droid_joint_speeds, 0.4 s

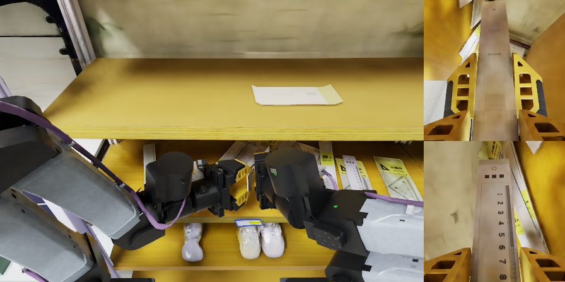R joints 47 45 8 10 31 107, 238 -100 104, 90 20 -40, -39 -5 -92, 34. L joints -54 80 9 61 5 -110, 191 -62 122, 50 -85 -17, 39 4 92, 34. Camera -155 6 526, 76 1 -65, 0 -100 -1

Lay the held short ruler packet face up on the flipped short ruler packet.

[0.01, 0.00, 0.00, 0.01, 0.01, 0.00, 0.72, -0.01, -0.03, 0.01, -0.06, 0.00, -0.01, 0.41]
